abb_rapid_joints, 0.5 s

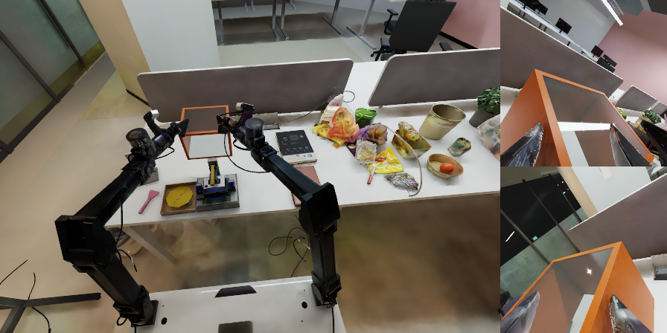R joints 26 115 102 14 -8 36, 559 -13 353, 83 55 2, 45 -66 -59, 64. L joints -9 103 88 19 24 -36, 554 152 356, 84 -54 3, -45 -68 58, 64. Camera -89 -68 831, 64 -3 -77, -9 -100 -3
T_ROB_R: MoveAbsJ [25.7,114.6,102.3,14.0,-8.4,36.0], vmax, fine, tool0;
T_ROB_R: g_MoveTo 64.2;
T_ROB_L: MoveAbsJ [-8.5,103.1,87.6,19.2,23.8,-35.8], vmax, fine, tool0;
T_ROB_L: g_MoveTo 64.2;

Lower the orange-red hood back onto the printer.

T_ROB_R: MoveAbsJ [31.3,100.6,83.9,21.5,-9.8,35.6], vmax, fine, tool0;
T_ROB_R: g_MoveTo 63.4;
T_ROB_L: MoveAbsJ [-12.3,88.5,71.3,23.4,26.3,-36.0], vmax, fine, tool0;
T_ROB_L: g_MoveTo 63.4;
